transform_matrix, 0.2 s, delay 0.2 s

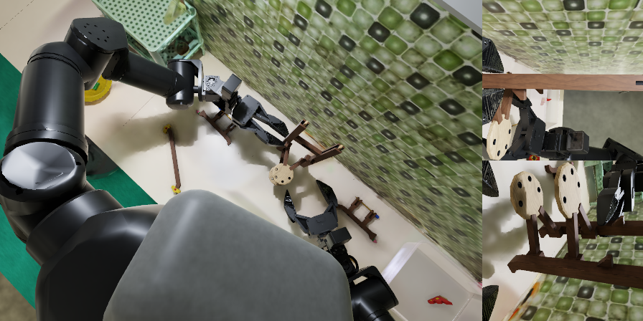R 322 -64 64, 47 81 -34, 87 -50 0, 92. L 366 57 152, 12 -99 -7, -99 -12 2, 16. Camera 160 37 851, 11 10 -99, 67 -74 0
right matrix: 0.168 0.867 0.469 0.322 0.297 -0.498 0.815 -0.064 0.940 0.002 -0.341 0.064; gripper: 0.092
left matrix: 0.024 -0.993 0.117 0.366 -0.063 -0.118 -0.991 0.057 0.998 0.017 -0.065 0.152; gripper: 0.016

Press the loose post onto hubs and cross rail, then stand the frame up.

right matrix: 0.168 0.868 0.468 0.322 0.297 -0.497 0.815 -0.064 0.940 0.003 -0.341 0.064
left matrix: 0.005 -0.992 0.127 0.367 -0.010 -0.127 -0.992 0.058 1.000 0.004 -0.010 0.130; gripper: 0.000
